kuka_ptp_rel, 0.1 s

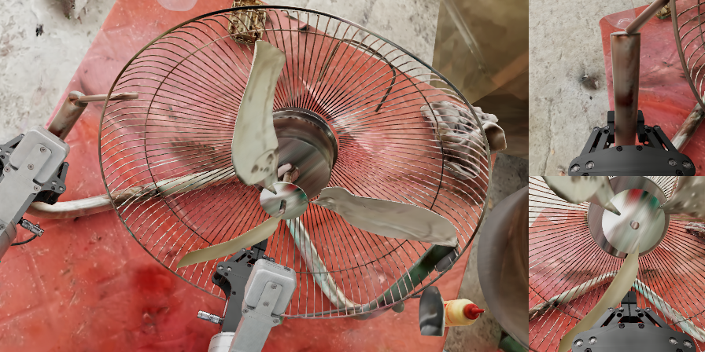R joints 24 4 -50 -91 39 30 -62, 555 -15 170, 92 -8 -39, -5 -100 8, 0. L joints -18 33 20 -92 -27 40 1, 603 265 140, 85 -11 -51, -24 -95 -18, 23. Camera 389 162 918, 32 -20 -93, 23 -93 28

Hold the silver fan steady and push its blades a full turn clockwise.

R: PTP_REL {A1 1.86, A2 -2.95, A3 -0.19, A4 3.16, A5 -0.02, A6 0.15, A7 -0.46}
L: GRIP(0.0)
